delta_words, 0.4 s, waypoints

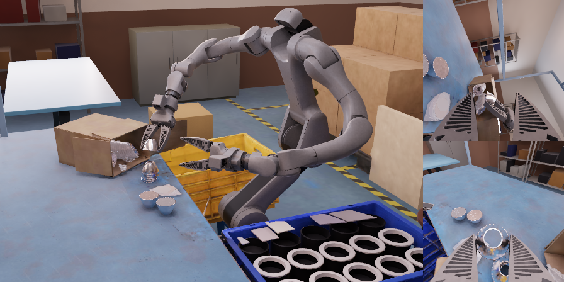R -240 700 1839, -28 63 -72, -92 4 39, 70. L -102 651 1668, -90 2 44, 6 -98 17, 87. Camera 857, 0 34 94, 100 0 0

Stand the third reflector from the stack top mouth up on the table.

R right 34 up 43 near 81 tipnear 24 ccw 7 tipleft 8 close 5 L left 21 up 7 away 10 tipaway 26 ccw 1 tipright 6 open 1
